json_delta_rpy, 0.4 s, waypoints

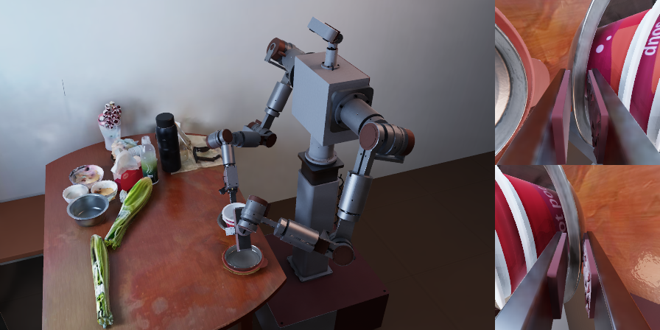R 417 69 102, 13 69 -71, -14 -70 -70, 9. L 445 209 102, -13 -69 -71, -13 -70 71, 10. Camera 870 1474 1318, -28 -78 -56, -94 34 0

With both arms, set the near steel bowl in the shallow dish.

{"right": {"position": {"x": 16.4, "y": 102.2, "z": 5.0}, "rotation": {"roll": 0.6, "pitch": 0.1, "yaw": -0.5}, "grip": 0.00}, "left": {"position": {"x": 17.7, "y": 101.5, "z": 4.4}, "rotation": {"roll": 0.1, "pitch": 0.0, "yaw": -0.4}, "grip": 0.00}}
